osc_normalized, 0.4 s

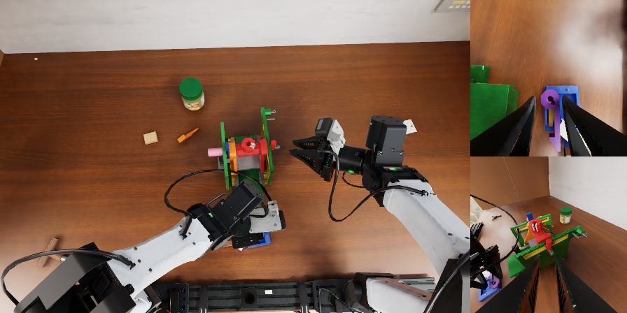R 324 -114 165, 38 86 -33, 90 -43 -9, 23. L 168 -26 33, 7 -50 -86, -99 -14 1, 37. Camera 67 31 785, 36 0 -93, -2 -100 -1

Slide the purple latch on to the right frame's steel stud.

[0.000, 0.000, 0.000, 0.000, 0.000, 0.000, 0.50, 0.001, -0.009, -0.017, 0.000, 0.000, 0.000, 0.22]
